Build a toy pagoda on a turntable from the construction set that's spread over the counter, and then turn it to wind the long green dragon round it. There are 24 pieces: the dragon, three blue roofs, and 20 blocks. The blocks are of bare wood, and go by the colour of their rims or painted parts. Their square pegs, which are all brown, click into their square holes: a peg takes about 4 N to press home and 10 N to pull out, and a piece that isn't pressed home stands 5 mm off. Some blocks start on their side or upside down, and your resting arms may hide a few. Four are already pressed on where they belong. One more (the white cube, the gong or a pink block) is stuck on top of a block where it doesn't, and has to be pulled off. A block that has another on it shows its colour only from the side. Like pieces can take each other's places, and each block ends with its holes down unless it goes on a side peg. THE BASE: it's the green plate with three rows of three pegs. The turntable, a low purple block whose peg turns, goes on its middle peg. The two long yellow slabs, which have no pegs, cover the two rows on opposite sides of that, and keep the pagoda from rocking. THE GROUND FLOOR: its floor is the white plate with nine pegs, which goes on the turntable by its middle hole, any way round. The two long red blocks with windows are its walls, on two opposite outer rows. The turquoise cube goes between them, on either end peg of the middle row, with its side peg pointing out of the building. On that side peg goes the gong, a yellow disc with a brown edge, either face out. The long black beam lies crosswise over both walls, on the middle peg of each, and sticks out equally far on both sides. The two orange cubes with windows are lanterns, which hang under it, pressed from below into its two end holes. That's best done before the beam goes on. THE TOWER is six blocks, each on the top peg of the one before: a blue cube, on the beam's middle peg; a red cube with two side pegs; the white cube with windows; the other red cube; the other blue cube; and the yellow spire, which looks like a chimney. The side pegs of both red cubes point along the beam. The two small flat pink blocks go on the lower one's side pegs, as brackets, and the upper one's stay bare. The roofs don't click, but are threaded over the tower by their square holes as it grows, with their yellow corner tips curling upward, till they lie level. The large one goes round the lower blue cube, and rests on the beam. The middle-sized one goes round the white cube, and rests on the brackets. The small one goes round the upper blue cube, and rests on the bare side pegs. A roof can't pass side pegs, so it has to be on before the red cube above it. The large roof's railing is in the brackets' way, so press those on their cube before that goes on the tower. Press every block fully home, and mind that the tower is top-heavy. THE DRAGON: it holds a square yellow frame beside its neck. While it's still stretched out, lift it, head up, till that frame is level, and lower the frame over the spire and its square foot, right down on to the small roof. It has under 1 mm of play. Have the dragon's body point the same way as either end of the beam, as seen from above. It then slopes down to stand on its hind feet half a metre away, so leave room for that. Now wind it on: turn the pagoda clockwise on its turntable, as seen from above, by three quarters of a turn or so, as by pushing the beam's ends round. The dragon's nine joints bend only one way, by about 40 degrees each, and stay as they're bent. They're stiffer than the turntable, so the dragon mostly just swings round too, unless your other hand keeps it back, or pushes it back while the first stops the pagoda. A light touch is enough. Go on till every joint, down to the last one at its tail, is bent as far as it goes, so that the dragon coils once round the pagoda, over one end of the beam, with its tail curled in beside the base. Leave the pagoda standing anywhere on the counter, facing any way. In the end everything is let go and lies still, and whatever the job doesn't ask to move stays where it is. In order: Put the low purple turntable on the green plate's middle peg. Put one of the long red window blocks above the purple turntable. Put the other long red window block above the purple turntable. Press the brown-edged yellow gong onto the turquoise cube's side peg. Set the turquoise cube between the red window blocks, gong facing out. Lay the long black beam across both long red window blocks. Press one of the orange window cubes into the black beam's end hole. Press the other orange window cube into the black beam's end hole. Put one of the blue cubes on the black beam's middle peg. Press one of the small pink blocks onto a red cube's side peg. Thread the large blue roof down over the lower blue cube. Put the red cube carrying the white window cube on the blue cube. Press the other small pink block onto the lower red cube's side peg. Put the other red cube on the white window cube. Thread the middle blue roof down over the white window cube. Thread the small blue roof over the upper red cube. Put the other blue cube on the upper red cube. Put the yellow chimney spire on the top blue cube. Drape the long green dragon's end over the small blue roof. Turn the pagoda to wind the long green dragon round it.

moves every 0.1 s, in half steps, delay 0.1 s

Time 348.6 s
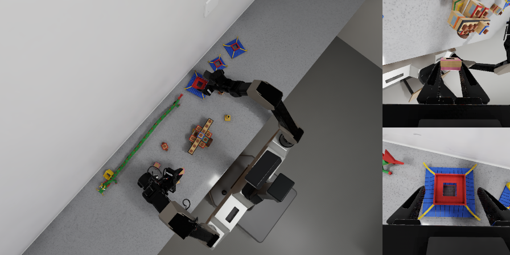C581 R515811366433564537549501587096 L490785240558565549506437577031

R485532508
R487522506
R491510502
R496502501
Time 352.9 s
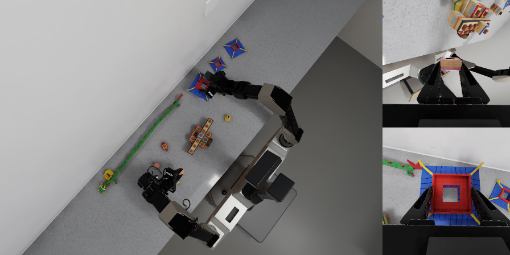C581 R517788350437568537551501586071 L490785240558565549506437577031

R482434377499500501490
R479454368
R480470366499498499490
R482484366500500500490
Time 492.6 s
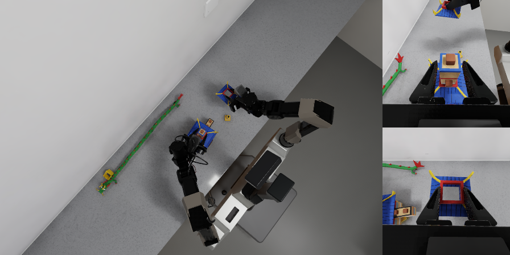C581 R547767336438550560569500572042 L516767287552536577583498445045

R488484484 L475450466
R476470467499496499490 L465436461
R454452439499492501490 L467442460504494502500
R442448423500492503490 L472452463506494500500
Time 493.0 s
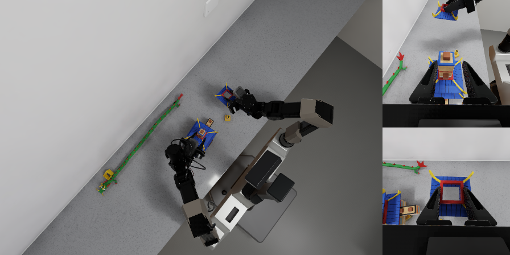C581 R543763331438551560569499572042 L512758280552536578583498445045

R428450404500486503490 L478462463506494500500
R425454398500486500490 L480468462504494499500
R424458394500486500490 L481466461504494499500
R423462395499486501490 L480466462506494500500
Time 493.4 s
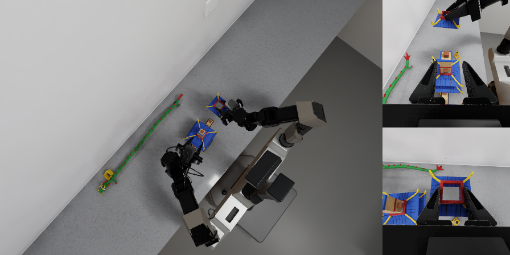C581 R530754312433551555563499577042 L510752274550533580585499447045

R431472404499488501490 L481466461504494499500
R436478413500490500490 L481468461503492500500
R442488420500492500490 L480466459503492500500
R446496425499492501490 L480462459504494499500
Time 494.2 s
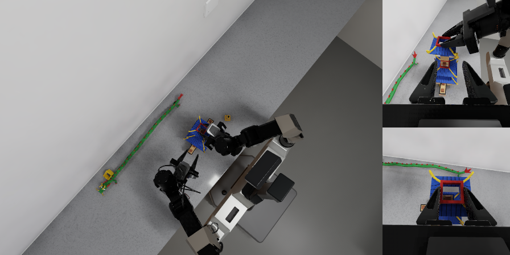C581 R513752288429551548556500583042 L504738259545527585588499453045

R499518496 L482472465503494500500
R500508497 L488488484
L495496494
L496498498
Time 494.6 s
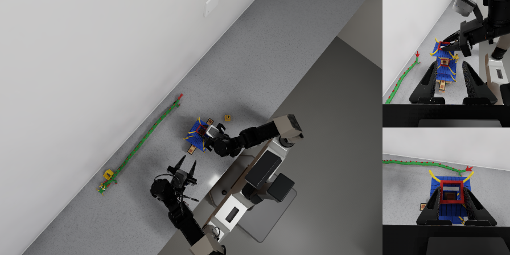C581 R513755287429551548556499583042 L502736255544526586589499455045

L496500498
hold
hold
hold
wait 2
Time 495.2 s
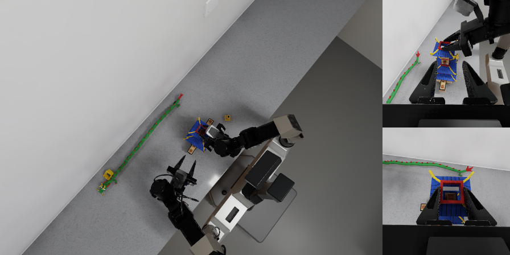C581 R512755287429551548556500583042 L501735254543526586589499455045

hold
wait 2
R504504499
R507508496
R507512496
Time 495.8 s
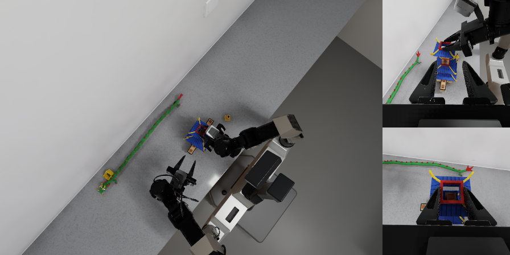C581 R513756287429551548556499583042 L501736254543526586590499455045

R506510498
R504510499
R501510499
R499508501
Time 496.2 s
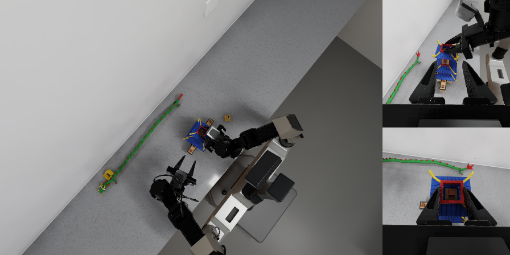C581 R513758286429551548556500583042 L501736254543526586590499455045

R496506504
R500506506
R505502506
R507502499
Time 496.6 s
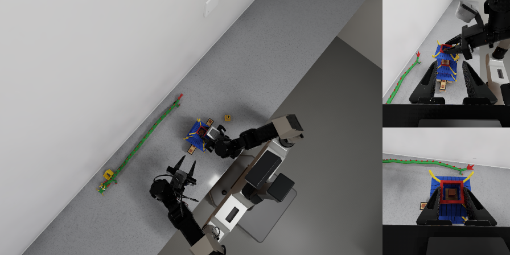C581 R513758286428550549556500583042 L501736254543526586590499455045

R505504493
R498502494
R493502495
R496504498
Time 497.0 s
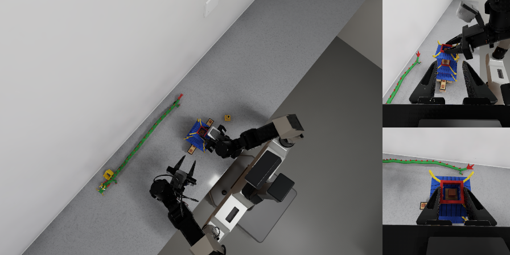C581 R514758286428550549556501583042 L501736254543526586590499455045

R500506503
R503506503
R501504501
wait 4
R500516500501498499490
R500528500500496500490
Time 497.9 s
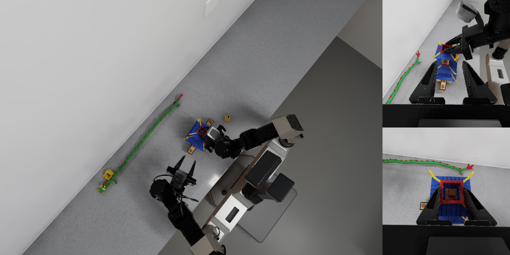C581 R513758286428549549556500583042 L501736254543526586590499455045

R501542499
R504548499
R503538497
R501530499
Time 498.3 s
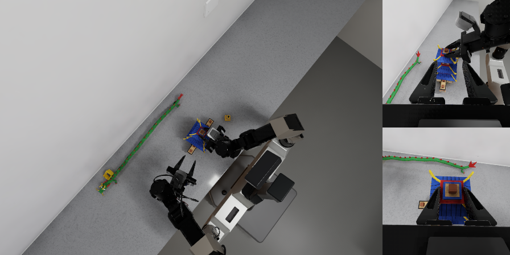C581 R514764286427550548555501583042 L501736254543526586590499455045

R500518500
R501512499
R500510497
R499508499
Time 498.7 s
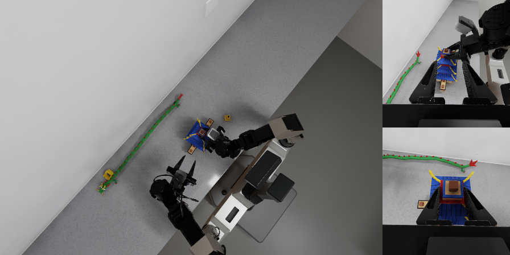C581 R514766286427549548555501583042 L501736254543526586590499455045

R500508500
R500506500
R501506499
R501506499
R500506500
R500506500
R501506499
R500506497
R501506499
R501502499
R501498499500500500490
R501498501500500500515
R501500501500500500515
R500502500500500500513
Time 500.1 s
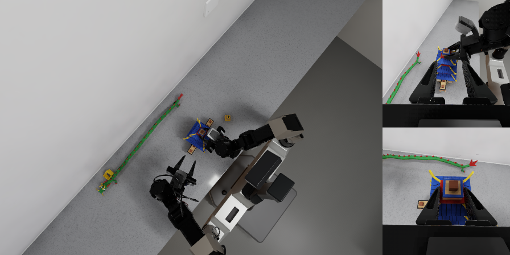C581 R514766286427550548555501583054 L501736254543526586590499455045

hold
hold
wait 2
R512482495
R521466487
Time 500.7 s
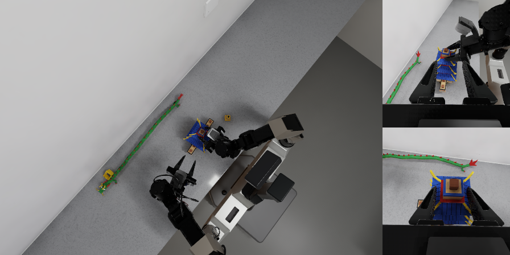C581 R514767286428550548555500583056 L501736254543526586590499455045

R531446481
R535434479
R538456498499494496500
R537480515498490491500
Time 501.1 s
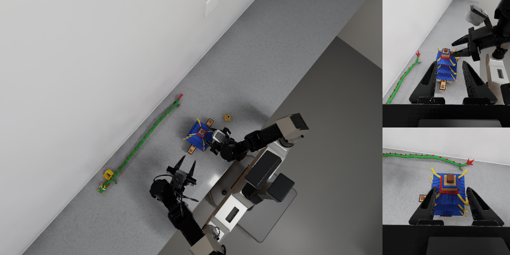C581 R521758283428551546553500584056 L501736254543526586590499455045

R539494529496490490500
R542500538498492489500
R550504544498492489500
R554506546498490489500
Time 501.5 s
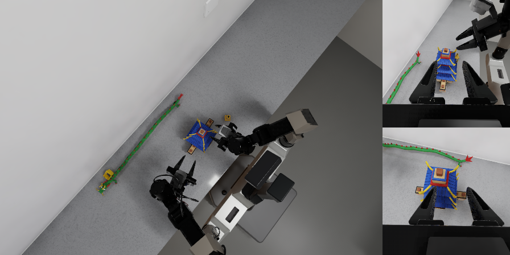C581 R529757288428558539546498589056 L501736254543526586590499455045

R570518561498486489500
R582530571495482488500
R589552579495484491500
R586568579495484494500
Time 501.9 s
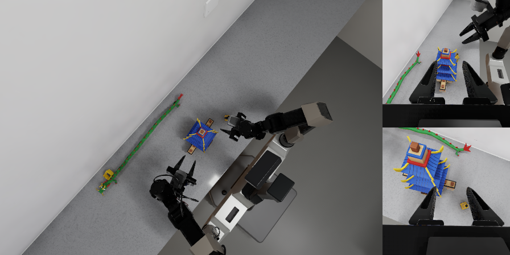C581 R543763299428564526532498595056 L501736254543526586590499455045

R575594570496484496500
R564608566497486497500
R552624555499486499500
R544630549499488501500
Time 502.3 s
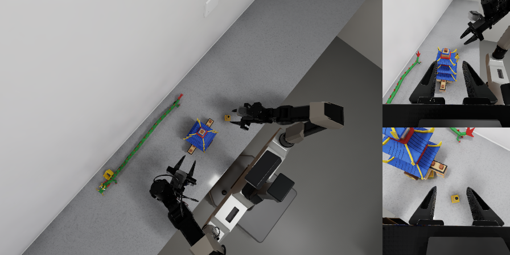C581 R554782310424564513516500599056 L501736254543526586590499455045

R533630535499488501500
R527628524497490500500
R518602514497492500500
R514582509499494499500
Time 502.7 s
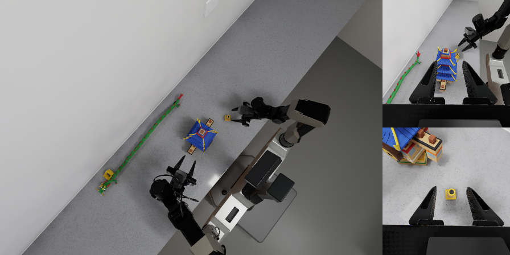C581 R558805315422562505507501600056 L501736254543526586590499455045

R508562506500494503500
R505556503500494503500
R508538500
R506516500
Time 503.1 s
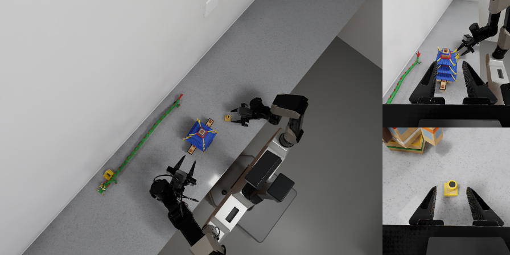C581 R559815315420561501502501600056 L501736254543526586590499455045

hold
R498498504
R498498504
R498498504
R500498503
R500498503
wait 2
R491514502
R484532503501496501500
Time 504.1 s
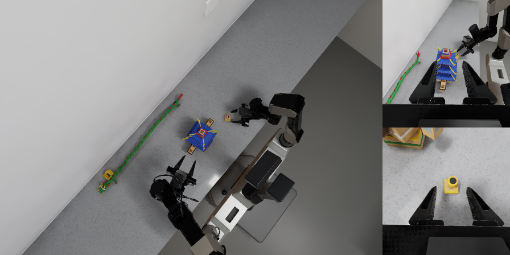C581 R558814316419559502503500600056 L501736254543526586590499455045

R482546500
R482546498
R483532499
R487526498
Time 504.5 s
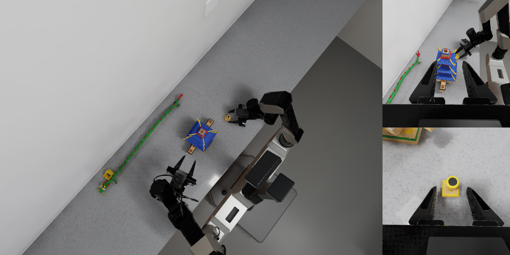C581 R556823316420560500501501600056 L501736254543526586590499455045

R490512498
R495506497
hold
hold
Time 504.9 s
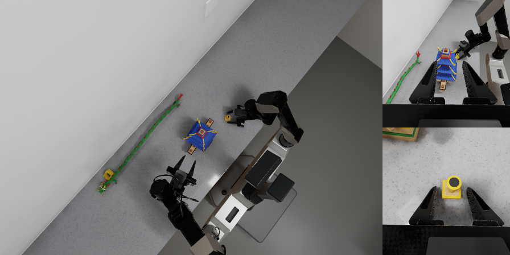C581 R555824316420560500501501600056 L501736254543526586590499455045

hold
R496500498
R492500497
R493500498
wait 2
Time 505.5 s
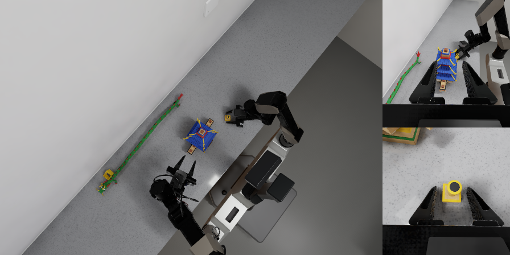C581 R553824316420559501501500600056 L501736254543526586590499455045

hold
R501500499499500499460
R501500499499500499460
R500498500500500500460
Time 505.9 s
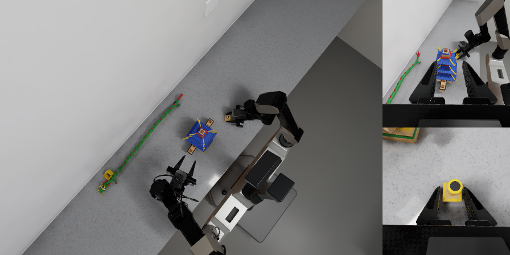C581 R554824316420560500501501600031 L501736254543526586590499455045

R499498501500500500470
R500498500500500500470
R500498500501500501470
R500478500
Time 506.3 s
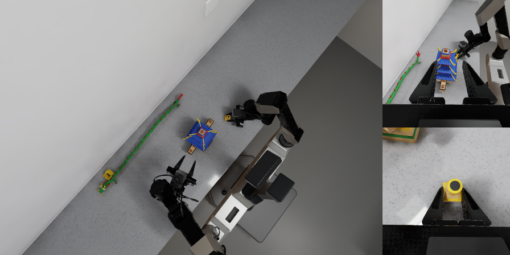C581 R553824316420560500501501600031 L501736254543526586590499455045

R500458500
R497442500
R494438502
R496462501
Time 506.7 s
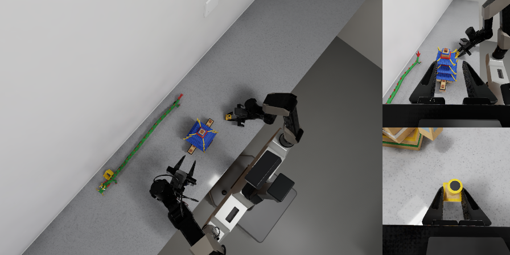C581 R554816315421561500501501600031 L501736254543526586590499455045

R497482503
hold
hold
hold
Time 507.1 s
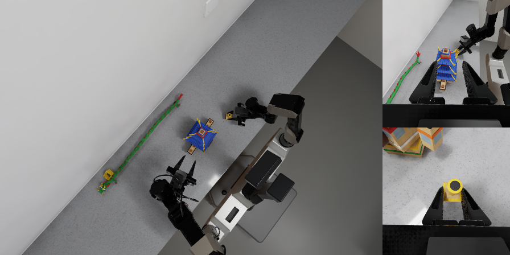C581 R553813316420560501501500600031 L501736254543526586590499455045

R493476495499504499490
R486450491499506499490
R466406480502508506490
R455386473502514506490
R444374461502516506490
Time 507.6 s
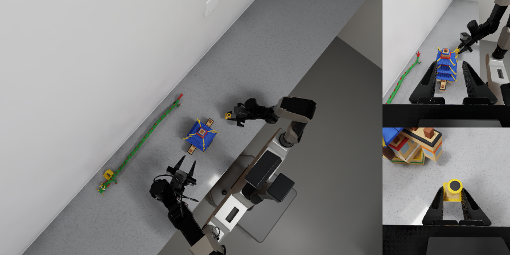C581 R550802313423563507511502599031 L501736254543526586590499455045

R439370458504516507490
R435372451502516506490
R434376449500518506490
R438390451500516506490
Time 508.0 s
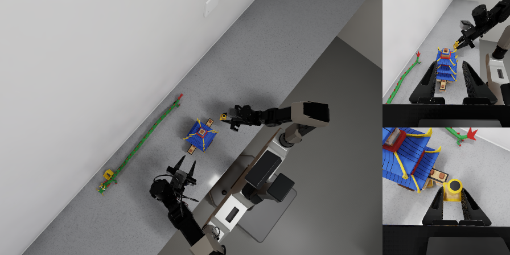C581 R539779306424562521527500596031 L501736254543526586590499455045

R443406454501514504490
R447424459501514501490
R447426459500516503490
R444426458500518503490
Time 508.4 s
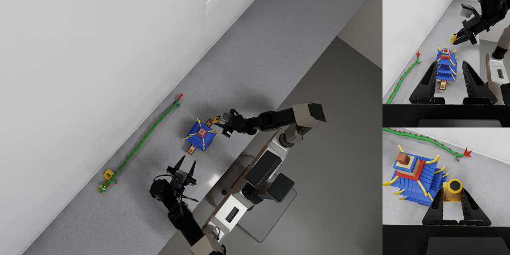C581 R529763299427561531540500592031 L501736254543526586590499455045

R440426454500518503490
R436436450499518501490
R434446449499520501490
R449482460500514503490
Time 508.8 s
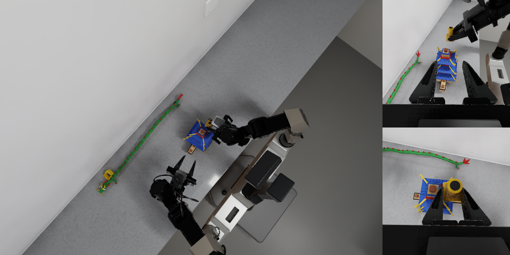C581 R518751292433561542553500585031 L501736254543526586590499455045

R464514468500510503490
R484530479
R495530491
R500516497
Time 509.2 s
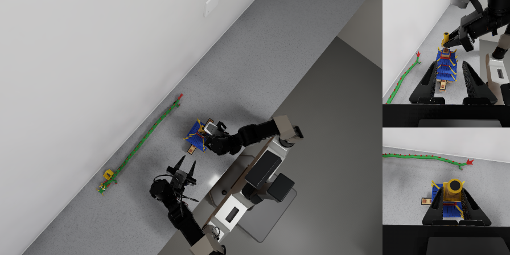C581 R514754287434561544556501583031 L501736254543526586590499455045

hold
R501494501
R500494500
hold
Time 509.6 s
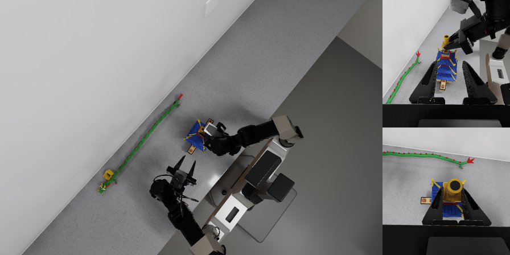C581 R514756287434561544556500583031 L501736254543526586590499455045

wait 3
R499502499
R499508496501502504490
R500514497
R502516496
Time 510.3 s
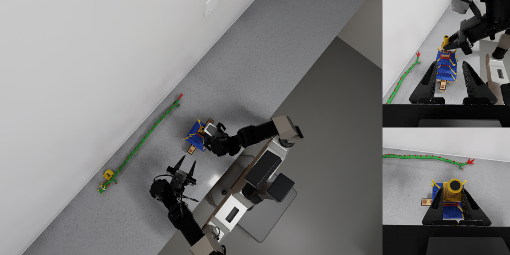C581 R513757287433559545557501582031 L501736254543526586590499455045

R499510501
R496506504
R500506506
R505504503
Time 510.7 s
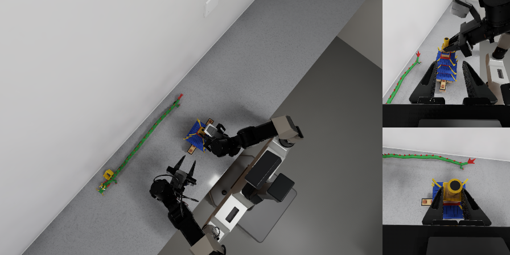C581 R513757287433559545557502582031 L501736254543526586590499455045

R506506498
R503502495
R499502496
R493500495
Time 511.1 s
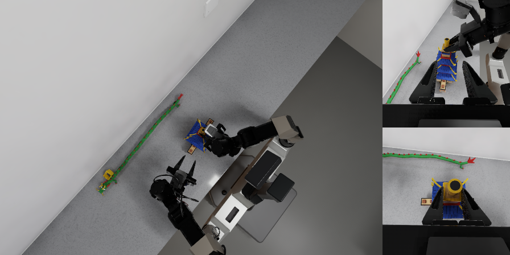C581 R514758287433559546557502582031 L501736254543526586590499455045

R496502498
R500504503
R503504503
hold
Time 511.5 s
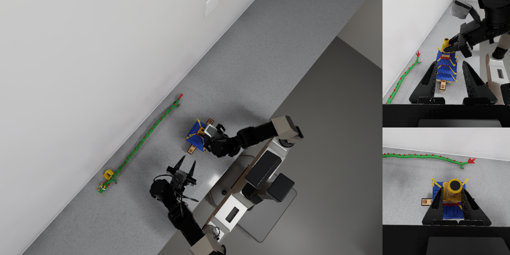C581 R513758286433559546557501582031 L501736254543526586590499455045

hold
hold
R500514500502500496490
R503526497502498490490
R503534495502496487490
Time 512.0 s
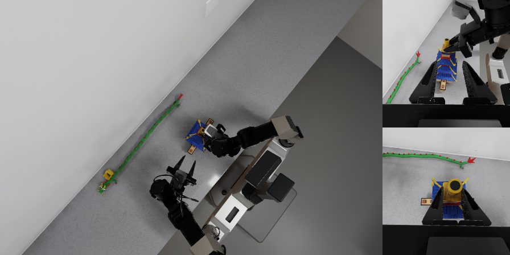C581 R513759286434559546557501582031 L501736254543526586590499455045

R503540495504496486490
R503538492502496487490
R502534493502496487490
R503532495502496490490
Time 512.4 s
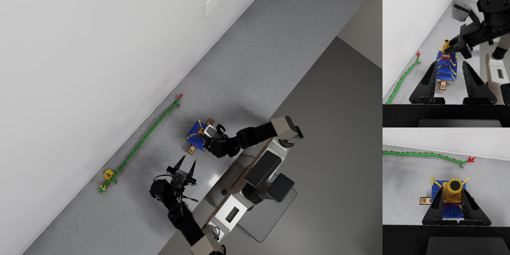C581 R514759286434560546557500582031 L501736254543526586590499455045

R502532493502496490490
R502510496500500497490
R500488500500502503490
R499490501
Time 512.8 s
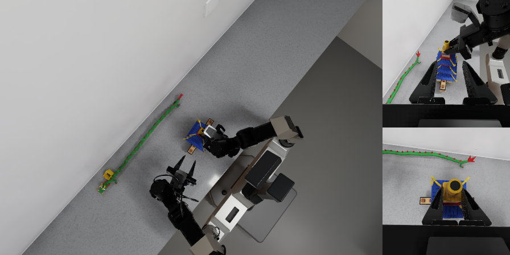C581 R514760286434560546557500582031 L501736254543526586590499455045

hold
hold
hold
hold
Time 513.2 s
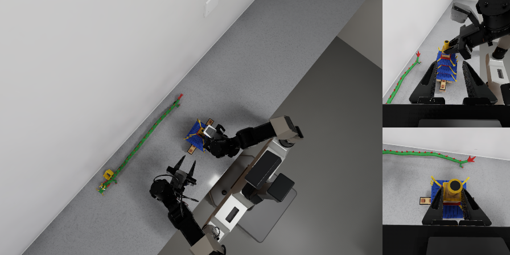C581 R513760286435560546557499582031 L501736254543526586590499455045

hold
R501498499500500500515
R501498499500500500515
R501498499500500500513
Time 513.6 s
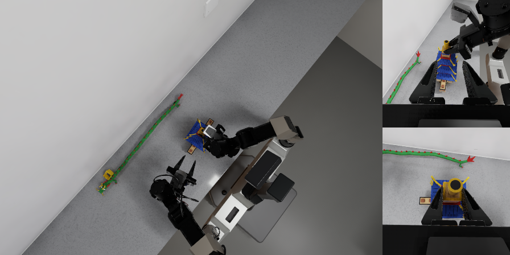C581 R514760286435560546557499582043 L501736254543526586590499455045

R499500499
hold
hold
hold
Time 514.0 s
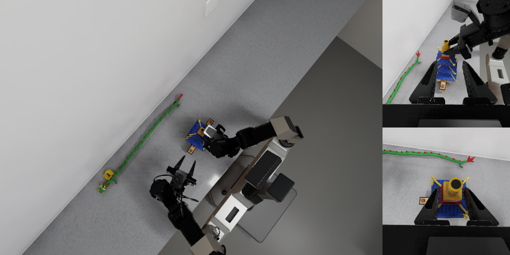C581 R514760286435560546557499582045 L501736254543526586590499455045

R510482494
R519460486
R522442483
R522434486498496504500
R508446506498494504500
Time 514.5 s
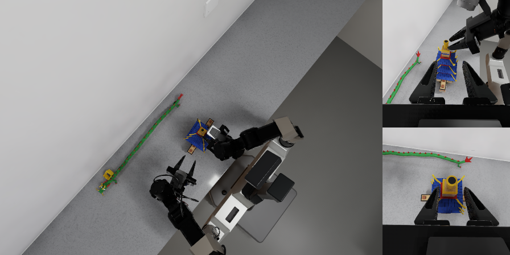C581 R518750284434560546557499582045 L501736254543526586590499455045

R497460524498492504500
R492462545501488504493
R489460563503486503493
R485470588511478498500
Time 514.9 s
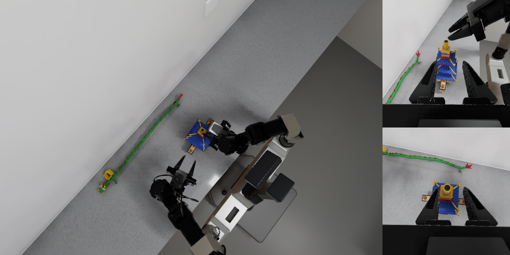C581 R517743290429559539547498588039 L501736254543526586590499455045

R481486605519470491500
R477524622522470483500
R476556626527468476500
R465586617526468475500
